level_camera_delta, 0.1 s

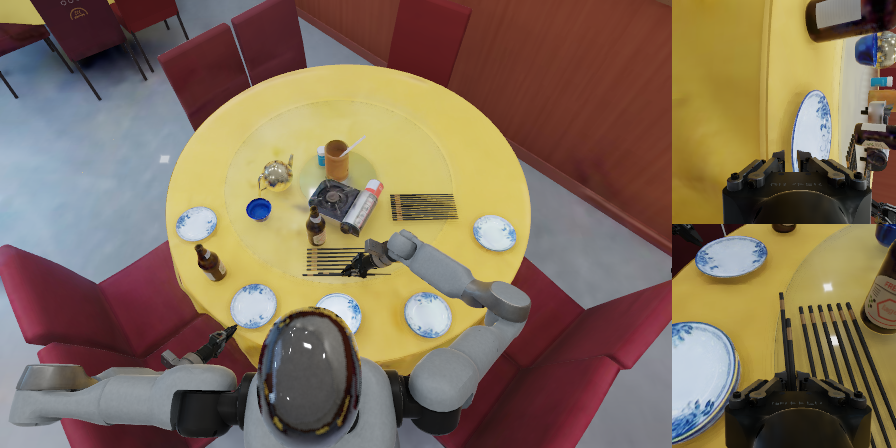R 7 1294 570, -64 77 3, 8 2 100, 12. L -372 1323 381, 44 52 73, 27 -85 45, 15. Camera 1352, -1 86 52, 100 1 0

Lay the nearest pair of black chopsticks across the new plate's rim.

R447471484501494501488 L493469483502502503540
